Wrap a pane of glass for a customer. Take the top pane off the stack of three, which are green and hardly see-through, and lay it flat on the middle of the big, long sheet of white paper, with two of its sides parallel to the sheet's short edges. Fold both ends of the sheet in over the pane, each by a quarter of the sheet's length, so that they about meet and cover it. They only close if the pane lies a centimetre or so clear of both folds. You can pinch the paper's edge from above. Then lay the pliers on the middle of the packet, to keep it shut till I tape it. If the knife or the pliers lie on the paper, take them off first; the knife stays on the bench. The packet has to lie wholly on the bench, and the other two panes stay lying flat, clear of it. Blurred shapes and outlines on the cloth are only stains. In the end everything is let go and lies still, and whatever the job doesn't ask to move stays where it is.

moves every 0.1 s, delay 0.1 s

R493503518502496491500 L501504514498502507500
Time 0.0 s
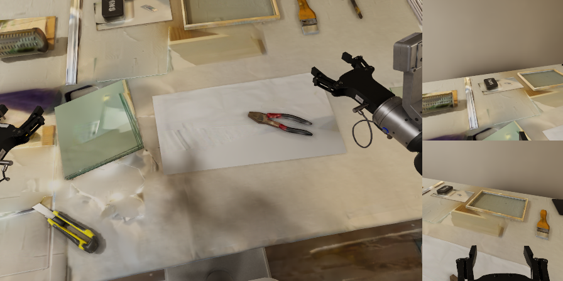C569 R562617339458528586590499544071e617645228 L405618316511528595599498489070e391643189

R485506537505492482500 L503508528496503515500
R484509545506490477500 L504511534495504518500
R485508544505489477500e522425533 L504510534494505518500e471439519
R488506542505490478500e505450537 L502510533494505518500e476442523
R496500529505494485500e497478527 L497505519497502512500
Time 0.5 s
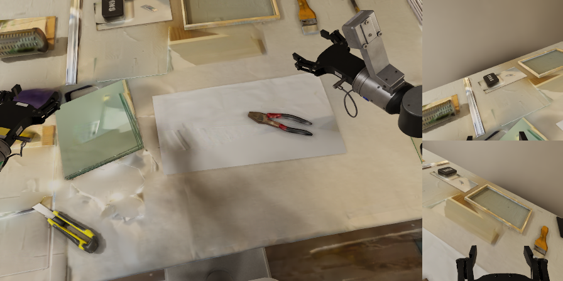C569 R554621356454536581577471557071e624627238 L408622330509537593596522482070e382628196

R491496532506492485500 L499503519497503511500
R487498537507489482500 L501505526496505514500
R481499540507487482500 L505505531495506515500
R482498538508487482500 L505503531496507515500
R483500536508487482500 L505504530495507515500
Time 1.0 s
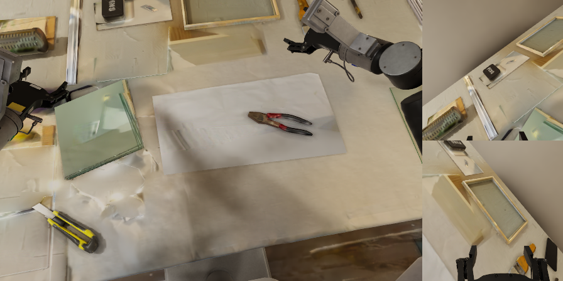C569 R549624375452544576547440565071e616623258 L409627343506546588583546470070e381623211

R485502533508486482500 L503506527495507516500
R486503531507486483500 L504506525495507516500
R488504528507486483500 L502506523494508515500
R488504526507486482500 L502506522494508515500
R490505523507485483500 L500506520495508515500
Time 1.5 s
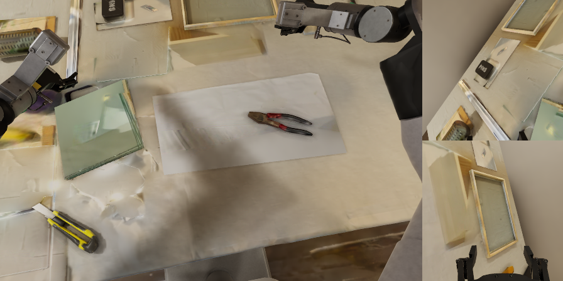C569 R544627390450552569507423563071e604618273 L410632355502556583562564455070e384619226

R489505520507484483500 L502508518494509515500
R492507516507485483500 L500508515493509515500
R492506513508485484500 L499507514494509514500
R495507509508484484500 L498507511494509514500
R496507507508483485500 L498508509493509514500
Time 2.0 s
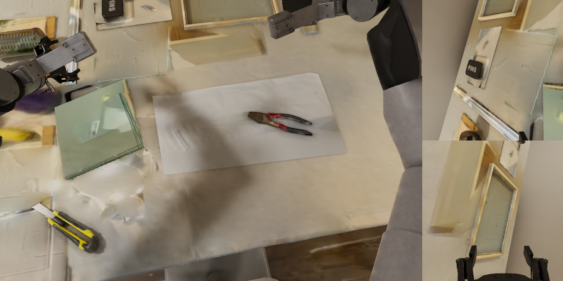C569 R540631397448559561465420548071e593612282 L410637362500565576534572440070e387613235

R496507503508483485500 L499507507493510514500
R497507500507483485500 L498507505494510514500
R498507495508483486500 L497508502494510513500
R500507493508483486500 L497509500493510513500
R502510489508482486500 L495508498493511513500
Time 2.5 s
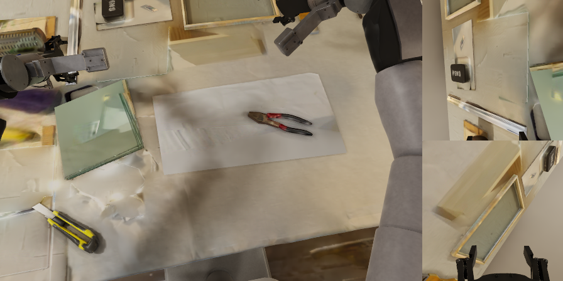C569 R539635396446566552432429520071e588607285 L410642363496572569504569428070e389609240

R503509486508481487500 L496508496492511513500
R504510481508481487500 L494508493492511512500
R506510479508481488500 L496508492493512512500
R506510475508480488500 L493508490493511512500
R507512472507480488500 L493509488492512512500
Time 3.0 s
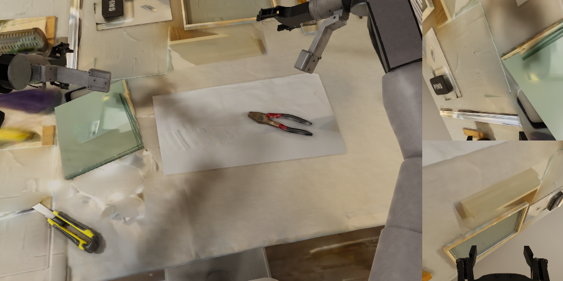C569 R540640387446572544417447484071e593605282 L408646359493579560473557422070e390605242

R508511468507480488500 L492508486492512511500
R512511466508480488500 L492508484492512511500e497487495
R511510463508479490500 L491507482492512511500e496486493
R511511462508479491500 L492506481493513510500
R512511459508479491500e528484476 L492507479492513510500
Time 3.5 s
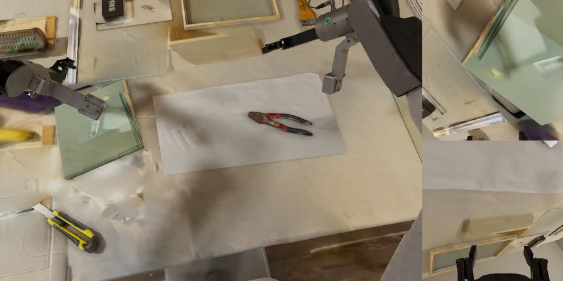C569 R543645371446577534420466450071e604602275 L405650352490585552448540425070e389601240

R513511457508479491500e527483474 L491508477492513510500
R515515455508479491500 L492512477492513509500
R514518454508478492500 L492517476492513509500e495491490
R514522452507478492500 L492520475491514509500e496491490
R514522451507478493500 L491519474491514509500
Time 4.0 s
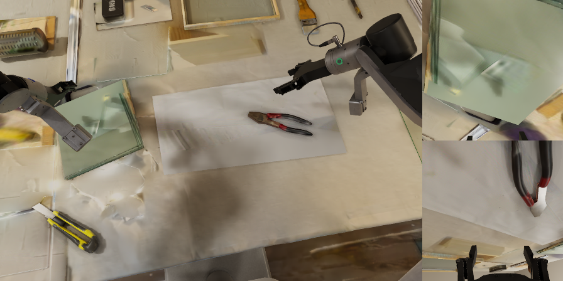C569 R548654347447582523446489417071e617598261 L401658339486590541423516438070e386599235

R512520456506480495500 L492516477493512507500
R511517462505483496500 L495514480493511505500
R508512473504488497500 L496510486495508503500
R505508480502492499500 L497507490497505502500
R502504490501496500500 L498504495499502501500e500493497
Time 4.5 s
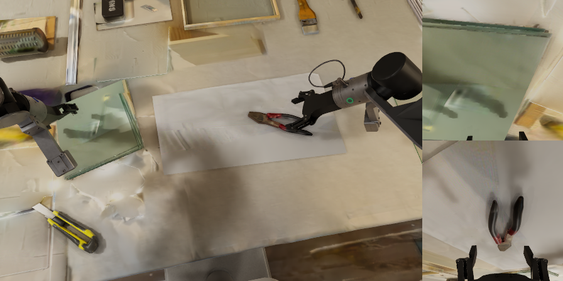C569 R552662331448584516470500405071e623600250 L397664331485593534413504451070e385598232

R501502496 L499502498e500493499
hold
L501499500
L501500500
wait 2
R499503501
R498505502500499499500
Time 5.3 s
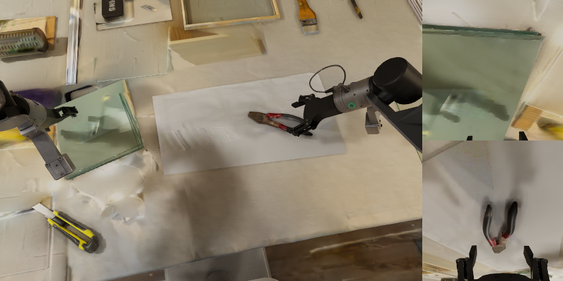C569 R553662330448584516471500404071e624601249 L397665330484593534413503452070e385597231

R498507501
R498507502
R498508502500499500500
R498507501
R499508501
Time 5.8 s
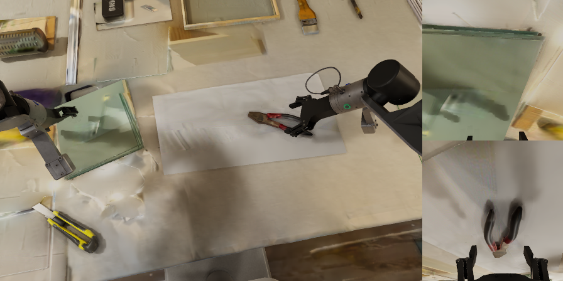C569 R552666330448584515473501404071e623601250 L397665330484593534413503452070e385597231

R499506501
R499507501
R499507501
R500508500
R500507500e498495503
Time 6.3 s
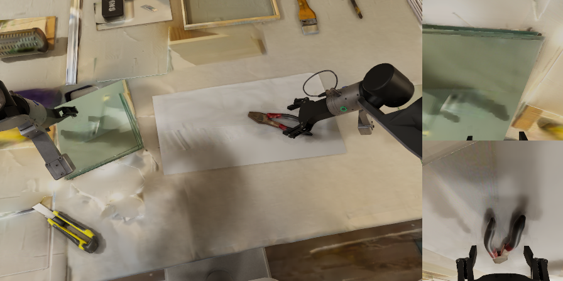C569 R551669331448584515473501404071e623601251 L397665330484593534413503452070e385597231

R500507500e498495503
R501502502
R500499502
R499499501500500500460
R499500500500500500460
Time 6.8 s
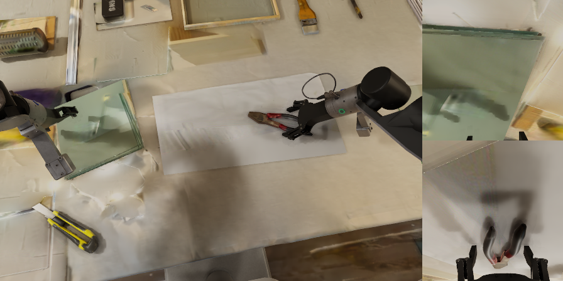C569 R552671330448584515473501404060e623600251 L397665330484593534413503452070e385597231

R499500500499500500460
R500500501500500500460
R500500500500500500460
R500500500500500500460
hold
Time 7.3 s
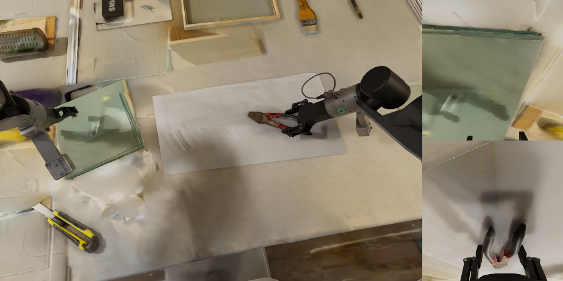C569 R551671331448584515473500404053e623600250 L397665330484593534413503452070e385597231

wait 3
R507487499500501500490
R514474498500503500490
R524469497501507501490
R530471496501509501490
R537480494501513500490
R539486494501516501490
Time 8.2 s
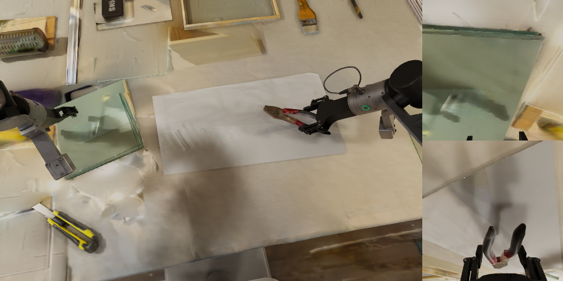C569 R562661328451585520463500407053e626602242 L397665330484593534413503452070e385597231

R540493493501518501490
R540496493501519501490
R539497493501520501490
R540497493501520501490
R540497493501519500490
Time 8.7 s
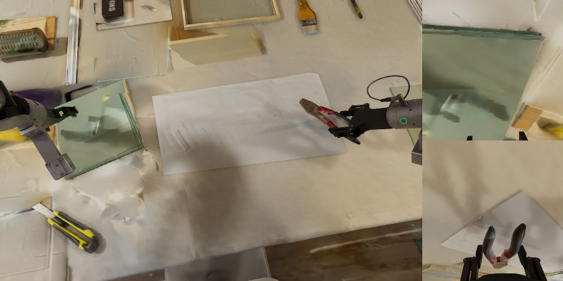C569 R585659324461584537432500427053e630609224 L397665330484593534413503452070e385597231

R540498493501519500490e501502471
R538498493501519501490e500497473
R540504490499518500490
R535509491499514500490
R530510493500511500490
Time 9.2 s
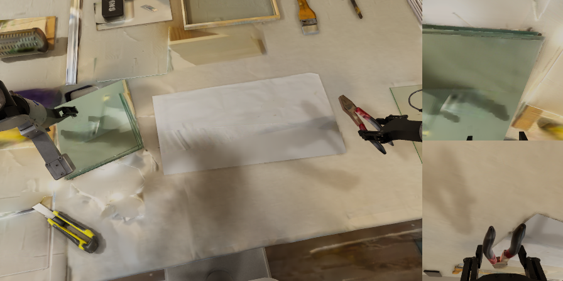C569 R604659320474584548413500451053e630611211 L397665330484593534413503452070e385597231

R524516495500507500490e499492487
R521520496500504500490e500488490
R517522494
R514520495
R508514498
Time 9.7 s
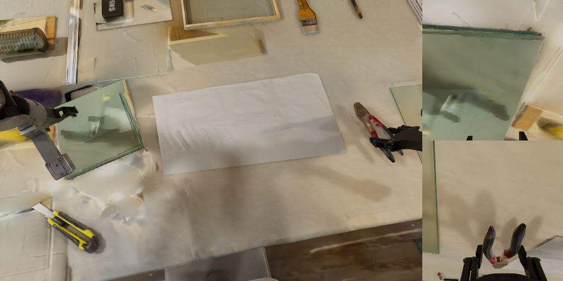C569 R613668318477584549410500457053e629609206 L397665330484593534413503452070e385597231

R505509499
R502505500
R502503500e500493501
Re500493501
hold
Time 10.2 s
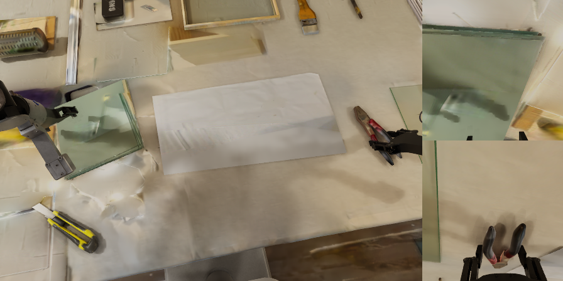C569 R614671317477584549409500458053e629608206 L397665330484593534413503452070e385597231

hold
hold
hold
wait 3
R499500500500500501519
R499500500500500501519
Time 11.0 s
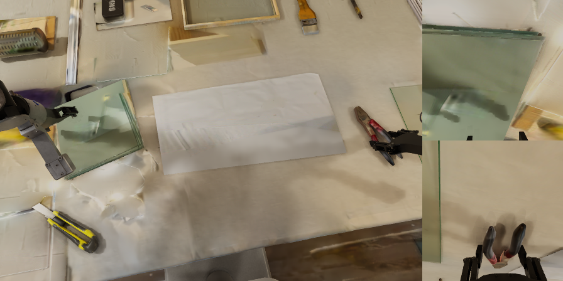C569 R614671317477584549409500458053e629608206 L397665330484593534413503452070e385597231

R500501500500500500517
R500501499499500500505
hold
hold
hold
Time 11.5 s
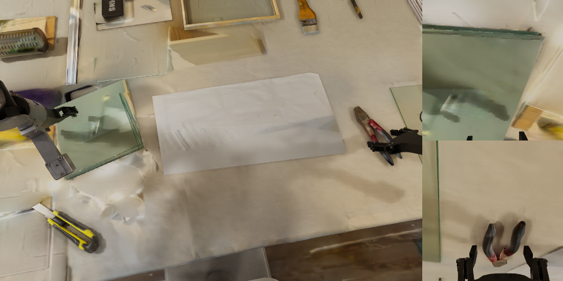C569 R614671317477584549409500458070e629607206 L397665330484593534413503452070e385597231

R501500499
R501499499
R502489496
R503479494
R504469494 Le501492501
R504465494 Le502491501
R480474499e500490499
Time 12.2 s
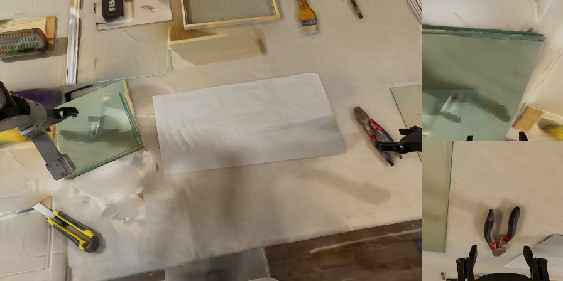C569 R616660315477584548409499458070e629607205 L397665330484593534413503451070e385596231

R455485504501501500500e501492507
R441497504499500500500
R440498505499500500500
R439498507500500500500
R439497507e502493531 Le502492501
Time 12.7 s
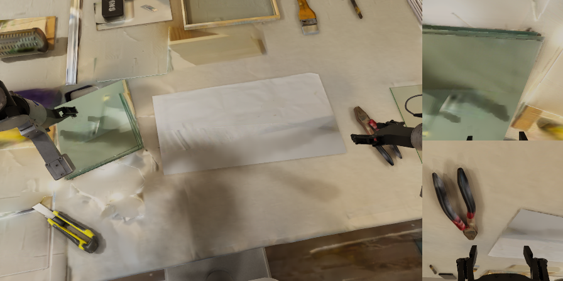C569 R594657318478584549408498462070e630606211 L397665330484593534413503451070e385595232

R440498506500500500500e500488536 Le502491501
R441502505
R440503504499500499500
R439500505
R439500505500500500500
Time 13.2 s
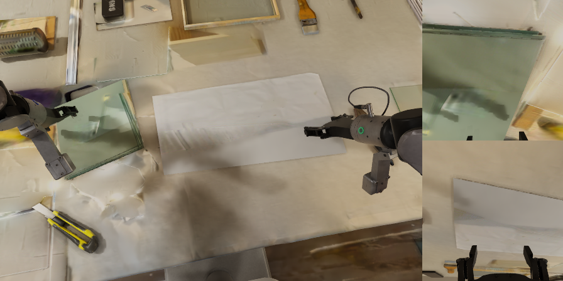C569 R563656323480585550406498466070e628605233 L397665330484593534413503452070e385593232

R438500506
R438500505499500501500
R439500504
R440499506500500500500e464507555 Le502493501
R440499506500501500500e459505552 Le502492501
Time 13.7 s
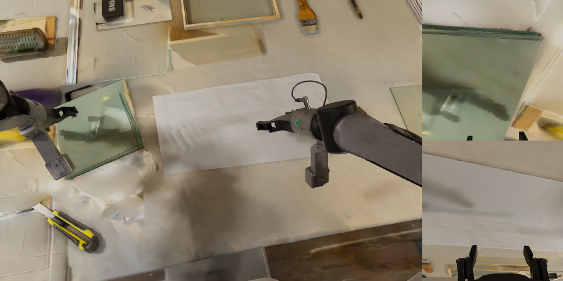C569 R537656327481585550405498468070e619606257 L397665330485593534413503452070e385592232

R438501504
R439501504499500500500
R440500505499501501500
R440499506e447485532
R440499505499501500500e445480527
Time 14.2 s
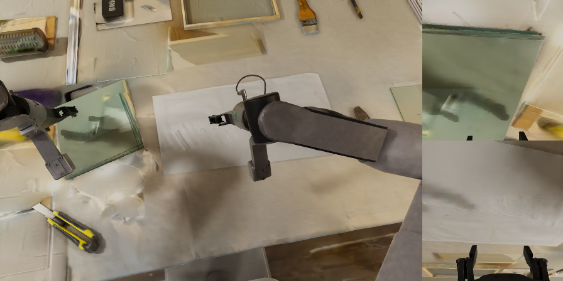C569 R504657331481585549404495471070e594606281 L397665330484593534413503451070e386591232

R442497507500502499500
R441497507
R441499505500501500500
R442500505500502501500e442481506 L501501501
R442500505e441477501 L500503502
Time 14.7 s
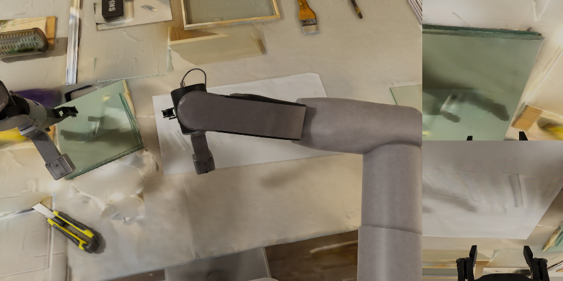C569 R475657335482586548403494475070e566601290 L397665330485593534413503452070e386590232

R449501508501502499500 L500505503
R454507506 L498507503499500501500e503497505
R466515502 L498507502e503497505
R477519501500501500500e474494494 L498504502
R487516501e483489495 L498502502
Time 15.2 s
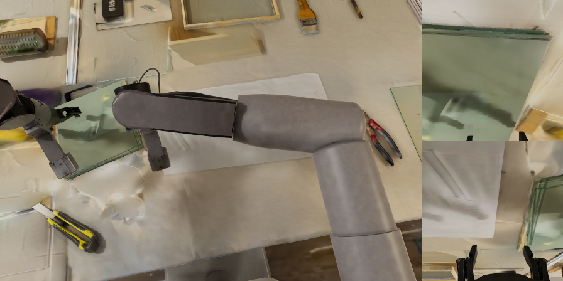C569 R456662337483586548403494477070e545597290 L398667331484593534412503452070e387590234

R493507503 L498502501
R496502502 L498502500
R498501500 L498502500
L498501500
hold
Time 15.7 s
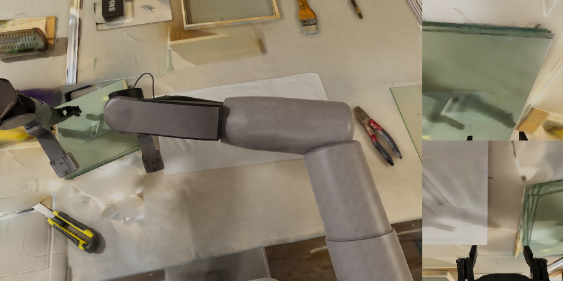C569 R454663338484585549403495477070e541595289 L398668332484593534412503452070e387590234

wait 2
L498503499
L498506499
L498505498
L499504499
L499504500
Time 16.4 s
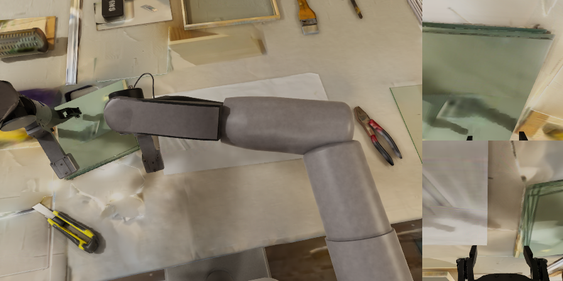C569 R454663338484585549403495478070e541595289 L397669332484593534412502452070e387590234

L500504500
L500504500
L500504500
L500504500
L500504500
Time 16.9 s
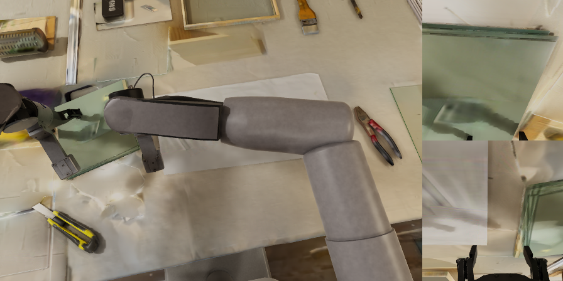C569 R454663338484585549403495478070e541595289 L397671332484593534412502452070e387591234

L500504500
L503504499
L500500500
L500500500
hold
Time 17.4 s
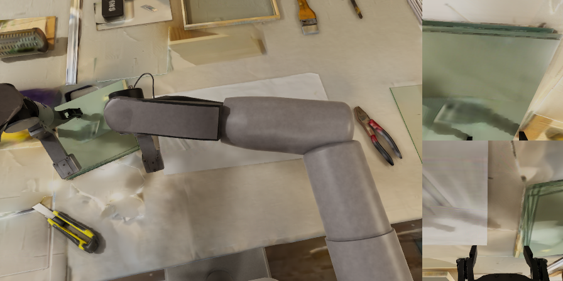C569 R454663338484585549403495478070e541595289 L397671332484593534412503452070e387591235

hold
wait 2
L503501500501500500500
L505501500
L507502501
L508502501
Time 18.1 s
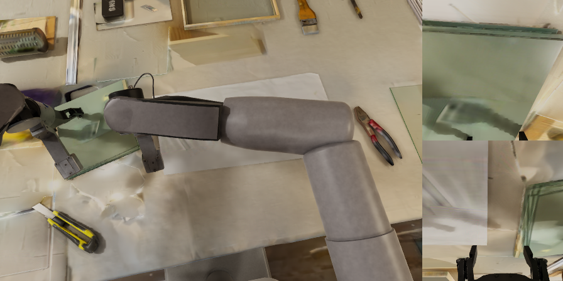C569 R454663338484585549403495478070e541595289 L398671333484592535413503452070e387591235

L509503501
L510503500
L511502500
L509502499
L506502499
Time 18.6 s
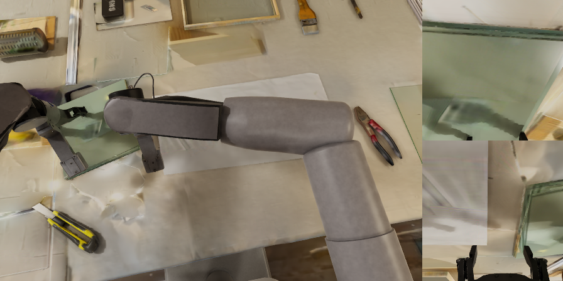C569 R454663338484585549403495478070e541595289 L401671333483592535413503451071e388591236

L503502498
L503502498
L500500500
hold
hold
hold
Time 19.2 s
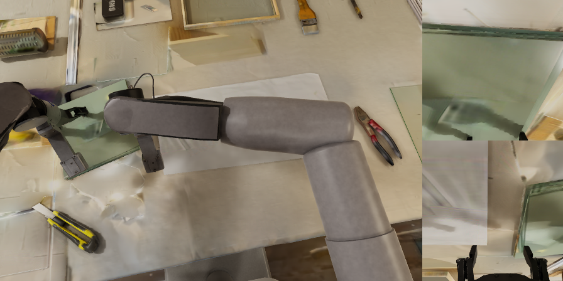C569 R454663338484585549403495478070e541595289 L401671333484592535412503452071e388591237

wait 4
L506500501
L512500502
L521500503
L525501503
L519500502
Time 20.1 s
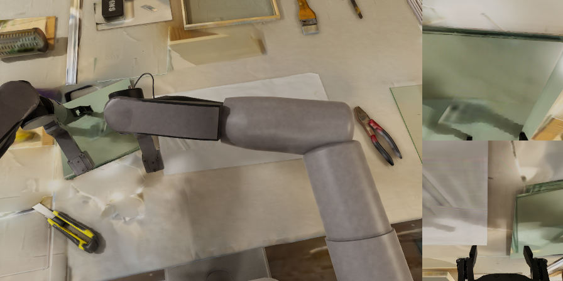C569 R454663338484585549403495478070e541595289 L405671334483592535413503451071e389590238

L514500501
L513502502
L515502502
L513501501
L510501499
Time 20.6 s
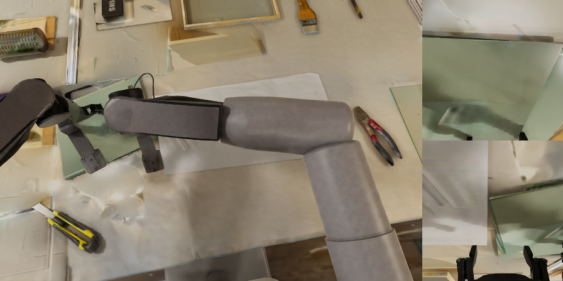C569 R454663338484585549403495478070e541595289 L412671335484592535413503451071e391590241

L509501500
L510501500
L511501500
L510501500
L507501499
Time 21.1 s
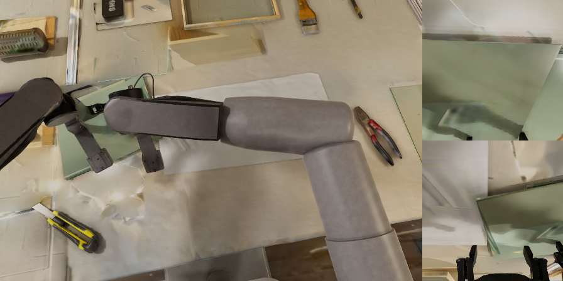C569 R454663338484585549403495478070e541595289 L415671336484592535413503451071e392590242

L504501499
L502501499
L502501499
L500500500
hold
hold
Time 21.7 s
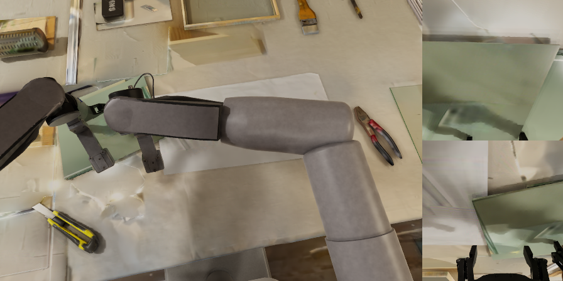C569 R454663338484585549403495478070e541595289 L416671336484592535412503452071e392590243

hold
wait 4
R498502502
R497504504499499500500
R497505505
R499504504
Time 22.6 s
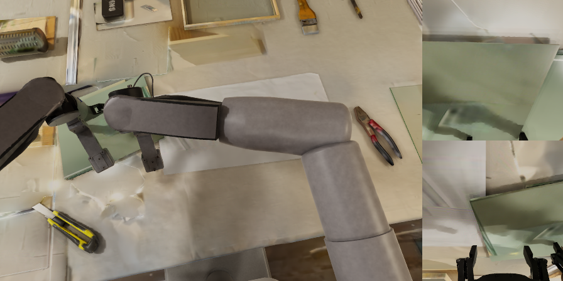C569 R453665339484586549403495477070e540596289 L416671336484592535412503452071e392590243

R498504503500499500500e496494498
R497504504e496494498
R498503507501498499500
R498502505 Le502493501
R498504504 Le502493501
